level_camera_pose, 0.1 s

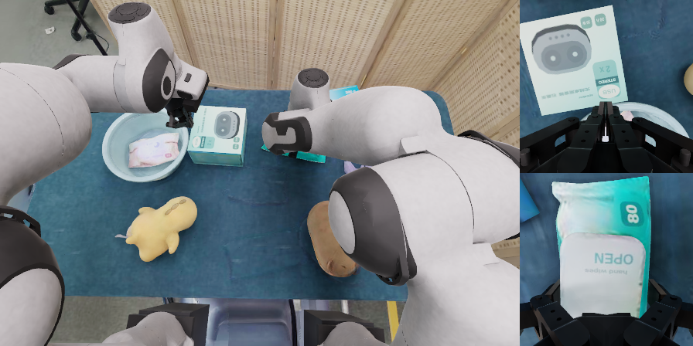R 121 833 434, 0 100 1, -25 1 -97, 85. L -192 656 407, 6 100 -1, -26 0 -97, 1. Camera 853, 0 93 37, 100 0 0
R530708358500600501475501403085 L452664352506600499474500403001

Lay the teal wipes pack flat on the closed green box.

R536711353500600499476499403085 L452664352506600499474500403000
